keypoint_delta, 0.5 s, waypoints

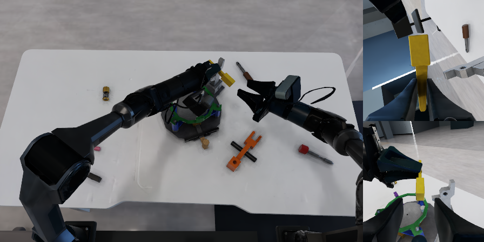R 164 647 372, -78 20 59, 63 21 75, 37. L 79 645 430, 76 28 58, -38 92 6, 12. Camera 852, -1 92 40, 100 1 0

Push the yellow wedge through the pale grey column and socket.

R460511529503501503497500496 L500499498506488497496509498
